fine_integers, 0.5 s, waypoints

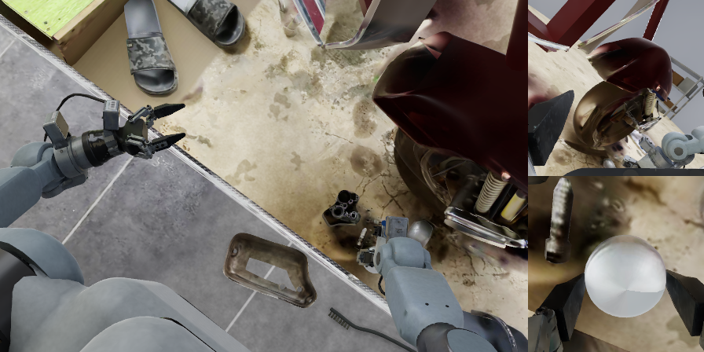R 378 -157 23, 6 3 -100, 50 -87 1, 64. L 317 319 421, 79 -60 14, -53 -53 66, 101. Camera 150 13 1499, 15 11 -98, 59 -80 0
37758,-15657,2254,-30234,-8137,-1009,6422,31729,31873,42147,15939,655,14168,10098

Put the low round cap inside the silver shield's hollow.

37701,-12947,15301,-30207,-7947,-1015,2356,31731,31871,42149,15933,660,14155,10140
